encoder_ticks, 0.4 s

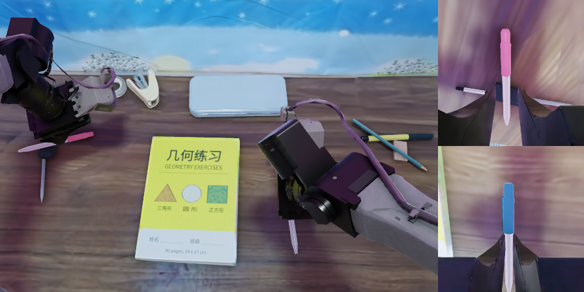R joints 42 90 56 -36 12 34, 241 -115 60, 39 6 -92, 11 -99 -2, 8. L joints 2 111 79 -53 9 69, 363 329 43, 9 -15 -99, -92 -39 -2, 25. Camera 38 -1 725, 42 2 -91, 6 -100 0
2524,3068,2681,1634,2184,2431,8,2070,3311,2951,1441,2146,2832,25

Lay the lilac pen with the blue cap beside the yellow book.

2586,3051,2655,1645,2256,2558,0,2070,3311,2951,1441,2147,2832,25
